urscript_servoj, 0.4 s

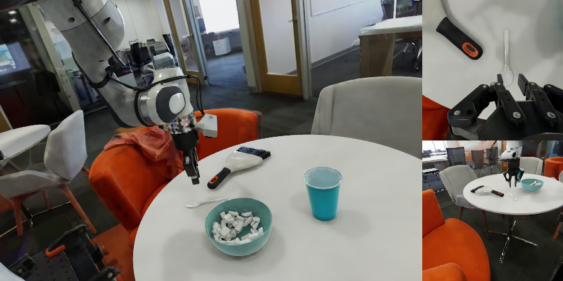R joints -24 36 25 -123 -33 150 -113, 550 38 97, -1 -1 -100, -66 -75 2, 32. Camera 177 -604 535, 54 74 -40, 73 -65 -22
servoj([-0.4157, 0.6230, 0.4377, -2.1386, -0.5796, 2.6168, -1.9677])
rq_move(162)

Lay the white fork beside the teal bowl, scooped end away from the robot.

servoj([-0.4051, 0.7539, 0.3779, -2.0756, -0.6682, 2.6877, -2.0028])
rq_move(163)
